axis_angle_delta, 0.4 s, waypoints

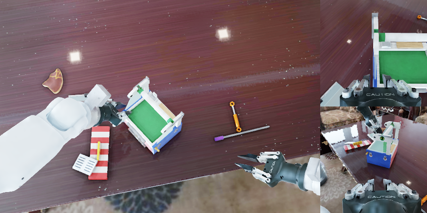R 358 -220 158, 48 66 -57, 81 -59 0, 22. L 596 66 84, 30 -48 -82, -85 -52 0, 29. Camera 183 38 1148, 35 -7 -93, -19 -98 0

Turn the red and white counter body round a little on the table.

right position: 0.0 0.0 0.0; gripper: 2.3
left position: 0.0 -0.1 0.0; rotation: -0.96 -0.27 -0.11 0.1; gripper: 0.0
